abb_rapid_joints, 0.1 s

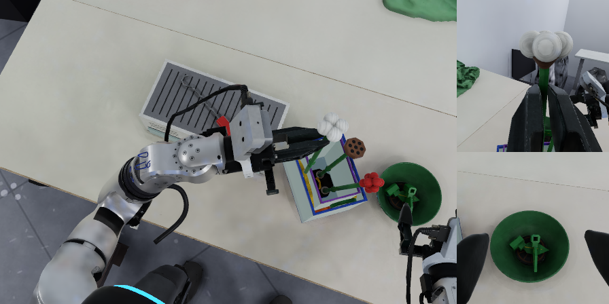R joints -44 -93 59 7 92 -4 17, 361 -287 128, 86 28 -43, 31 -95 0, 81. L joints -62 21 -12 -19 -56 50 2, 332 -64 297, 56 -82 12, -83 -55 9, 7. Camera 135 -28 827, 24 11 -96, 44 -90 0
T_ROB_R: MoveAbsJ [-44.5,-93.0,59.4,7.0,92.2,-3.8,16.6], vmax, fine, tool0;
T_ROB_R: g_MoveTo 80.7;
T_ROB_L: MoveAbsJ [-62.1,21.4,-12.2,-18.9,-55.8,50.2,1.8], vmax, fine, tool0;
T_ROB_L: g_MoveTo 6.6;

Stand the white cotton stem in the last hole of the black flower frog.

T_ROB_R: g_MoveTo 81.8;
T_ROB_L: MoveAbsJ [-62.1,19.0,-16.5,-16.0,-49.4,43.2,-0.8], vmax, fine, tool0;
T_ROB_L: g_MoveTo 0.0;
